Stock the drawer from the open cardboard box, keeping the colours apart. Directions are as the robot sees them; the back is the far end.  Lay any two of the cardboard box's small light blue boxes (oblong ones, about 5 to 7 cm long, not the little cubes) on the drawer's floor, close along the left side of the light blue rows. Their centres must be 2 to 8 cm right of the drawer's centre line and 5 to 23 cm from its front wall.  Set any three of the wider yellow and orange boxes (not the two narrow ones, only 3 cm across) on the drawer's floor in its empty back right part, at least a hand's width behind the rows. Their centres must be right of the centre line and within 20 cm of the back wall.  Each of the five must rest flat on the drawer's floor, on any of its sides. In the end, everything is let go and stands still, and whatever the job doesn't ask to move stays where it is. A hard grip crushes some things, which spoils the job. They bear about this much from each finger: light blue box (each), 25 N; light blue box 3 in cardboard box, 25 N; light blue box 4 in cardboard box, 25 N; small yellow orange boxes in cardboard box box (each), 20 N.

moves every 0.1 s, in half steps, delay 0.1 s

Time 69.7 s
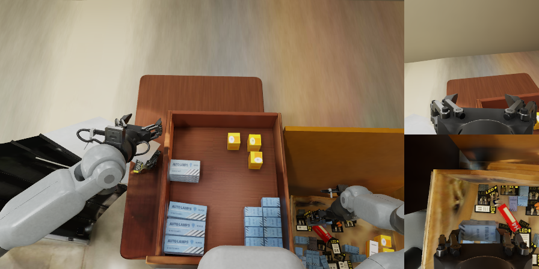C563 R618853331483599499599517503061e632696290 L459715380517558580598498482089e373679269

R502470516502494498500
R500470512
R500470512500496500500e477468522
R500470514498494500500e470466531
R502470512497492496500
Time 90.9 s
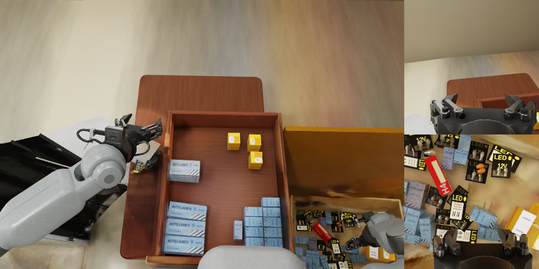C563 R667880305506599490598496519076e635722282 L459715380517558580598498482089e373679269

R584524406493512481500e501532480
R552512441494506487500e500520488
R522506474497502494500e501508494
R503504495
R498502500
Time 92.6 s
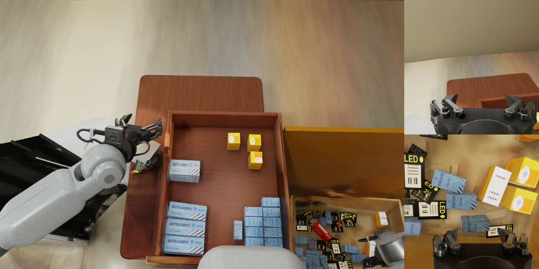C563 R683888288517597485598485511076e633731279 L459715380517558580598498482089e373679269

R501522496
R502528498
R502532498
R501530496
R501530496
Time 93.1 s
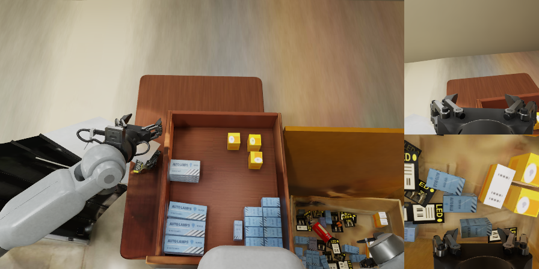C563 R684894288517597485598485510076e630740279 L459715380517558580598498482089e373679269

R501530496
R499520496
R500516498
R502514500
R502512498500500500495
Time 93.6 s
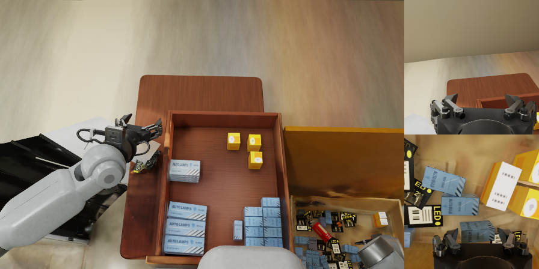C563 R684899287517597485598485511076e626747278 L459715380517558580598498482089e373679269

R499506496500500500495
R500502498500500500490
R500500500500500500490
R500500500500500500490
R500500500500500500490
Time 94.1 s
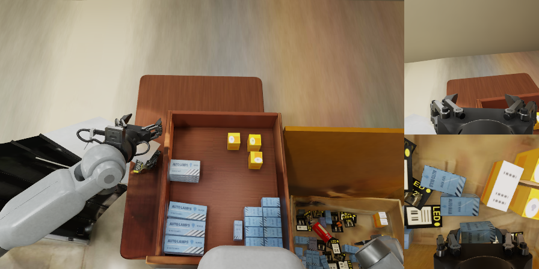C563 R684900287517597485598485511066e625749277 L459715380517558580598498482089e373679269

R500500500500500500490
R500500500500500500490
R500500500500500500490
R500500500500500500495
R500500500500500500495
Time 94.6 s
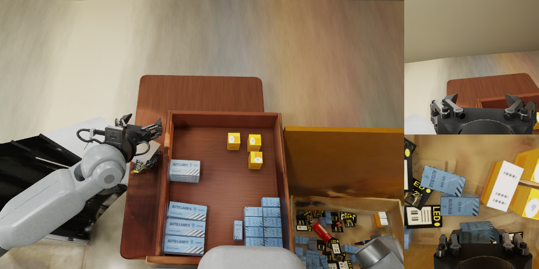C563 R684900287516597485598485511059e625749278 L459715380517558580598498482089e373679269

R498488502500500500495
R498476502500500500505
R501476504
R507472503
R502470502
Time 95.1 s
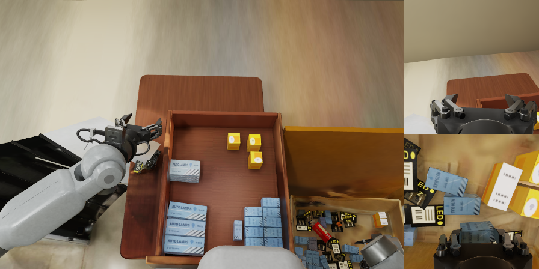C563 R683897288516597485598485511059e627744279 L459715380517558580598498482089e373679269

R503466504
R503466504
R502466502
R504476501
R502476502
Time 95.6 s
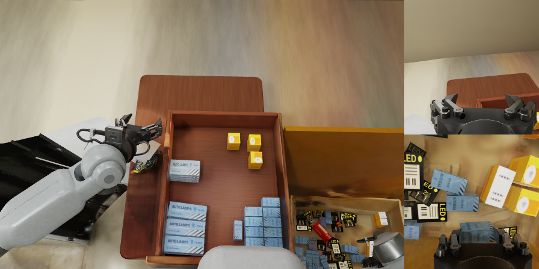C563 R683890288516598485598485511059e632734279 L459715380517558580598498482089e373679269

R500472502
R501468504
R501466504
R500466502
R499466504e510464500
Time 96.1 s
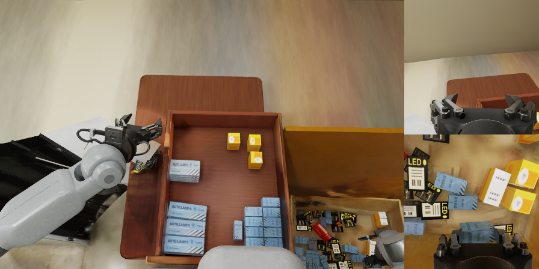C563 R682884289516597485598485511059e635727278 L459715380517558580598498482089e373679269

R499466504e508464501
R501472504
R499472504
R497470505
R495468507
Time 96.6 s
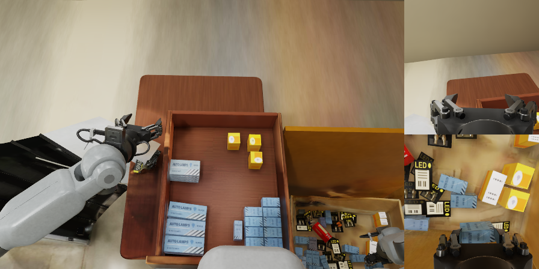C563 R681877291516597485598485511059e638720277 L459715380517558580598498482089e373679269

R495470507
R495470507
R495470507
R495468507e504470499
R497474505e501472504
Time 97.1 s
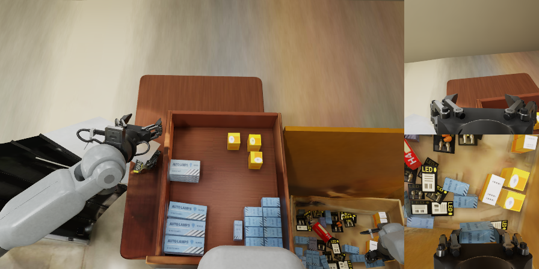C563 R679871292516597485598485511059e640714274 L459715380517558580598498482089e373679269

R501484504
R499494504
hold
hold
hold
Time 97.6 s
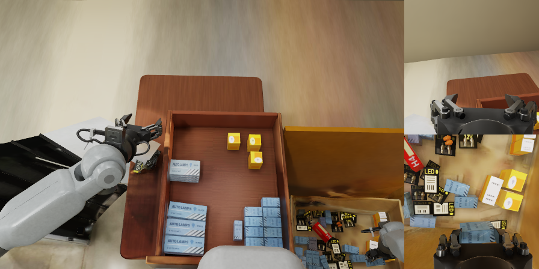C563 R678868293516598485598485511059e640710276 L459715380517558580598498482089e373679269

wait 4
R488498516500498502500e495498509
R449492561502492510500e488492528
R394478624505482519500e476478554
R348454682510472527500e462460579
R319418713511464531500e446436594
R306376719511458529500e431410600
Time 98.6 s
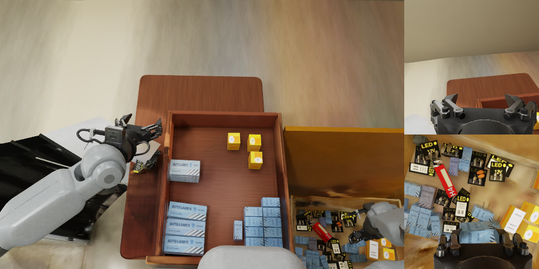C563 R656861316503599489597499523059e635704285 L459715380517558580598498482089e373679269

R381410642508472515500e451436562
R384384626506470511500e442418556
R360336617500462514500e420384555
R394368610506470509500e436408542
R415350592504472501500e427396526
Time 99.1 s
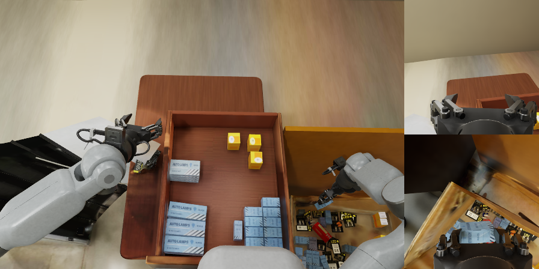C563 R621831351489599492586513549059e619682301 L459715380517558580598498482089e373679269

R410314557498468498500e409368512
R400262574503464495500e384336496
R428268546502472490500e383344474
R456294517502482486500e392366456
R472328502502488486500e407392450
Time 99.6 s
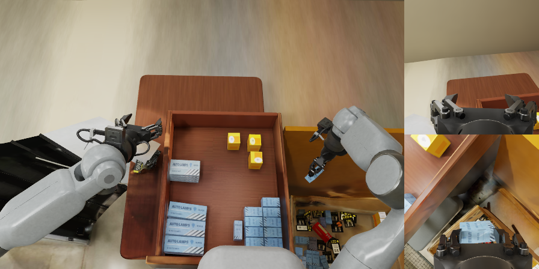C563 R601785362493599488573513567059e598653301 L459715380517558580598498482089e373679269

R483370495502492488500e428422455
R491420493500496490500e455454469
R495466497e479480485
R498492498
hold
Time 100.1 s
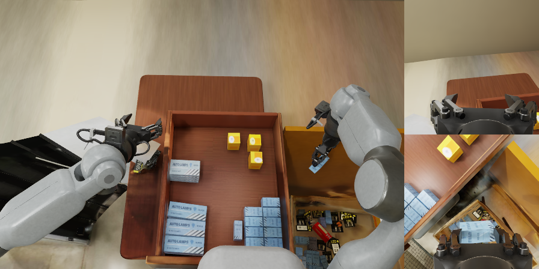C563 R598762361501599488571507570059e585638293 L459715380517558580598498482089e373679269

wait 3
R480504501502494500500e497496496
R431512501506482499500e485490494
R362520495508466499500e466480491
R307526480512452496500e449474488
R280528454513440492500e441472483
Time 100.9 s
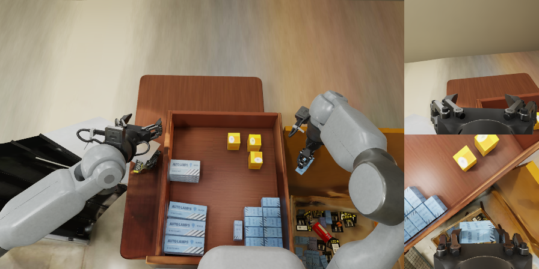C563 R581766361505600494559502581058e581635292 L459715380517558580598498482089e373679269

R279528421513434490500e436470480
R302528400514434488500e436472478
R343524391512438488500e440476477
R389520402511450490500e452482481
R437512437507468493500e470490489
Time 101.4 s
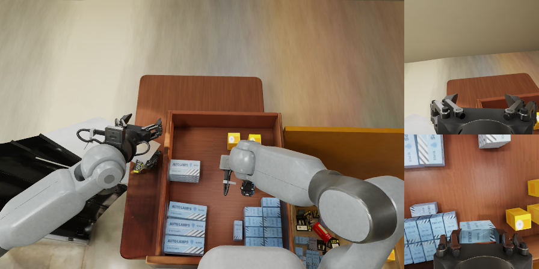C563 R539772344513599510515488598058e568629287 L459715380517558580598498482089e373679269

R473506470501486496500e485496496
R491500495
R496498501
R496498503
R496500503
R496500501
R496500501
R496500501
R496500501
R496500501
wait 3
R498512500
R500524500
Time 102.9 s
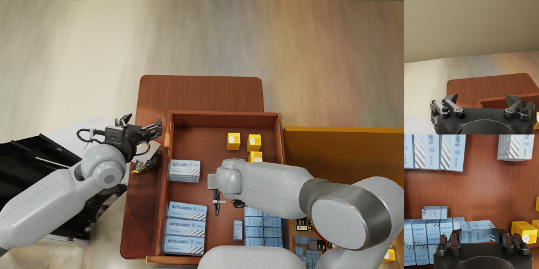C563 R531773337514598515501485599058e564628286 L459715380517558580598498482089e373679269

R500532498
R504532497
R503534495
R503534495
R503524495
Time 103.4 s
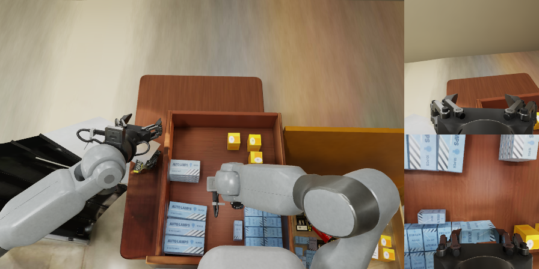C563 R530779337514598516501484599058e562631291 L459715380517558580598498482089e373679269

R504524497
R504528499
R504532497e507522529
R504532497e509524529
R499532496
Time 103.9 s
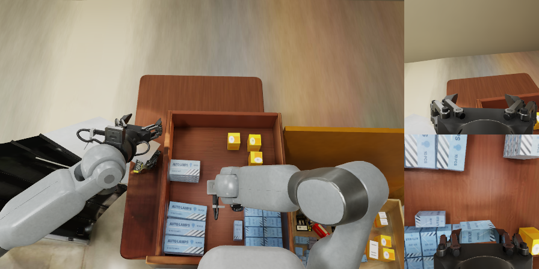C563 R531787337515598515501484599058e561635296 L459715380517558580598498482089e373679269

R500532498
R500524498
R504524499
R502526500e507522521
R504528499e510524525
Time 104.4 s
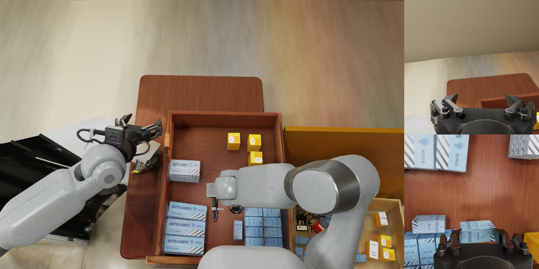C563 R531793337514598515501484599058e561640301 L459715380517558580598498482089e373679269

R500526498
R500522500
R502520500
R502518498
R502512500
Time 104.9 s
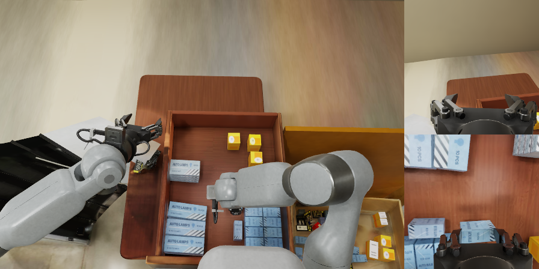C563 R531798337514598515501485599058e562644306 L459715380517558580598498482089e373679269

R502512500e510512511
R504512501e512514512
R500514498
R500512500
R500510500
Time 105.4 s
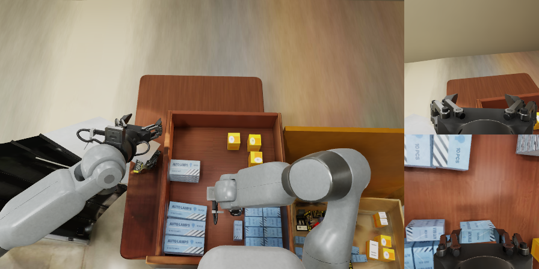C563 R531801337515598515501485599058e562647308 L459715380517558580598498482089e373679269

R500510500
R502512500
R502512500
R504508499
R502508502
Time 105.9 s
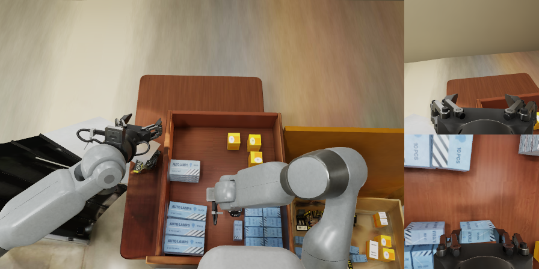C563 R531803336514598515501485599058e562649310 L459715380517558580598498482089e373679269

R502510502
R502512500e507512509
R504512499e509512509
R502510500
R500506500500500502519
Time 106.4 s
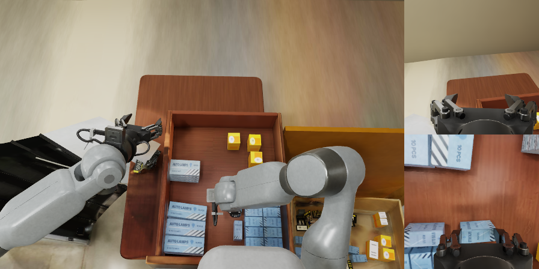C563 R531805336515598515501485599058e562651311 L459715380517558580598498482089e373679269

R500504500500500500519
R502502500500500500514
hold
hold
hold
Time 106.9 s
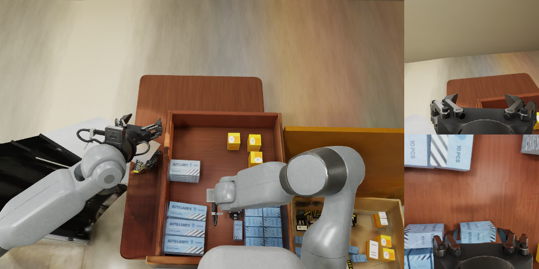C563 R531806337514598515501484599076e563651311 L459715380517558580598498482089e373679269

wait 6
R500488500
R500476500
R500468502
R496466503
R496466503
R496466503
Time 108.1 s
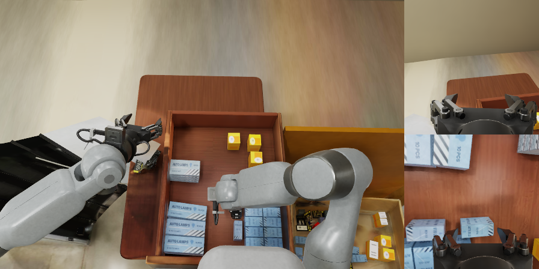C563 R531801336514598515501485599076e564647308 L459715380517558580598498482089e373679269

R498466502
R496464503e494470473
R496464503e491468471
R499466504
R502468502
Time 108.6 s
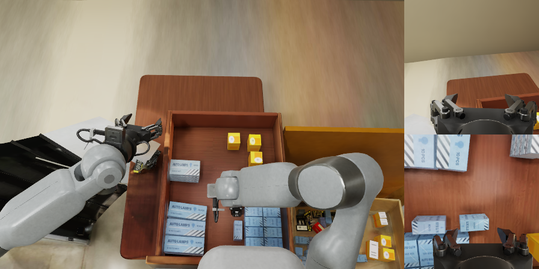C563 R531793336514598515501485599076e564641303 L459715380517558580598498482089e373679269

R500468502
R496466503
R496466503e493474469
R496466503e491472467
R501464504
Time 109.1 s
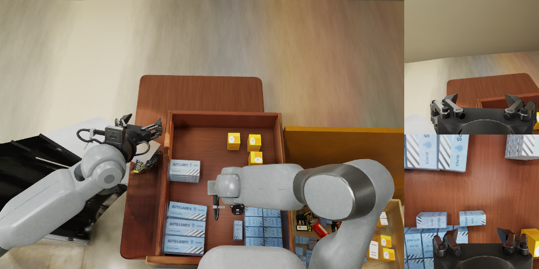C563 R531786336514598515501485599076e565636297 L459715380517558580598498482089e373679269

R502466502
R500466502
R498476502
R496476503e490484477
R498472500e489480471
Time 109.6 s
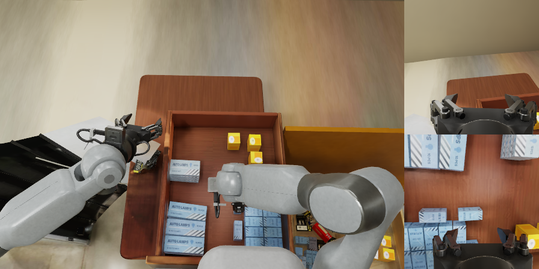C563 R531779336514598515501485599076e565632291 L459715380517558580598498482089e373679269

R501466504
R501466504
R499466504
R497464505
R497464505
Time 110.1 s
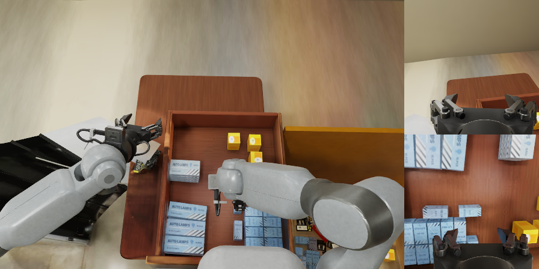C563 R531773336514598515501485599076e565628286 L459715380517558580598498482089e373679269

R497476505e490486475
R497488505e485490484
R500496502
hold
hold
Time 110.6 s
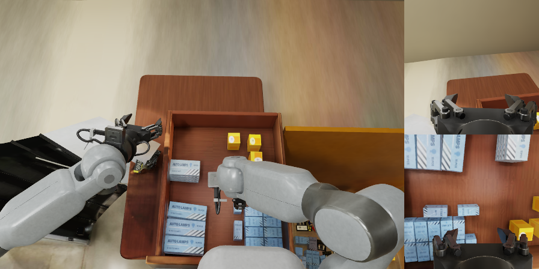C563 R531769336514598515500485599076e564626282 L459715380517558580598498482089e373679269

hold
hold
hold
hold
hold
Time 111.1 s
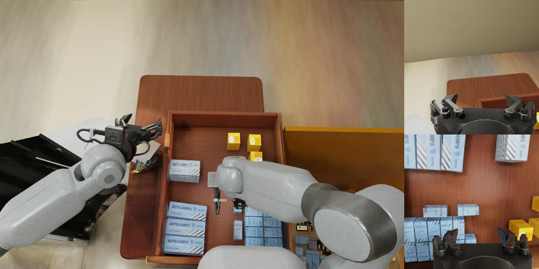C563 R531769336514598515501484599076e564626282 L459715380517558580598498482089e373679269

hold
hold
hold
hold
hold
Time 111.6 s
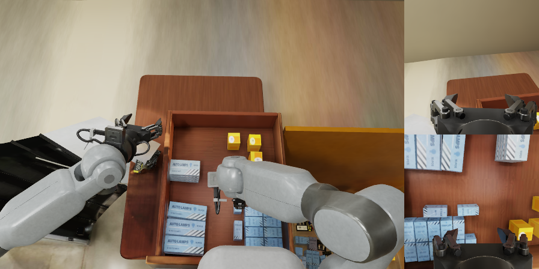C563 R531769336514598515501484599076e564626282 L459715380517558580598498482089e373679269

hold
hold
hold
hold
hold
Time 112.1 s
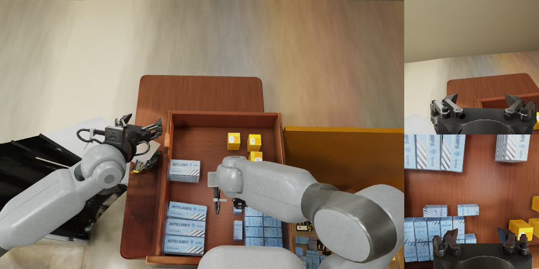C563 R531769336514598515501484599076e564626282 L459715380517558580598498482089e373679269

done
